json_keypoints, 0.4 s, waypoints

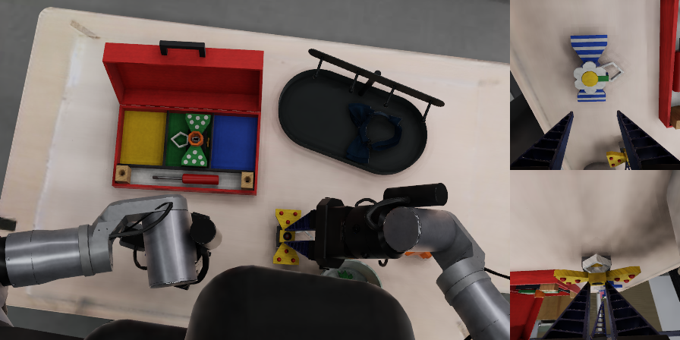R 239 -42 49, -5 63 -78, -100 -8 0, 22. L 184 123 71, 0 0 -100, 99 -14 0, 62. Camera 137 10 1222, 18 2 -98, 14 -99 0
{"right": {"points": [245.3, -117.3, 142.6, 260.1, -40.5, 49.3, 218.3, -43.7, 49.4]}, "left": {"points": [183.7, 123.0, 191.2, 224.6, 116.7, 71.3, 143.5, 128.4, 71.1]}}

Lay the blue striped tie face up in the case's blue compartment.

{"right": {"points": [247.2, -116.5, 137.5, 251.2, -40.8, 43.9, 231.3, -42.5, 43.8]}, "left": {"points": [183.8, 123.0, 191.2, 224.8, 116.6, 71.4, 143.3, 128.4, 71.1]}}
